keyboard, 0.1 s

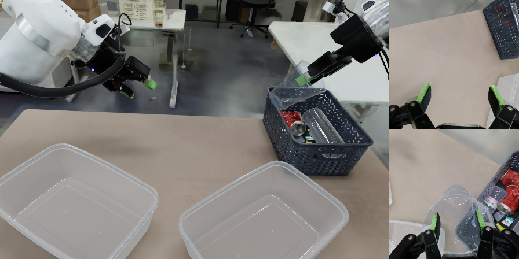R 296 301 612, -54 81 25, 70 26 66, 56. L -116 377 648, 68 71 20, 72 -57 -40, 83. Camera 573, 4 61 79, 100 -6 0

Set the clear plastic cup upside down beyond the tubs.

R> a10 r2 w2 i2 q2 j3 x1 L> d6 r4 w1 k2 l3
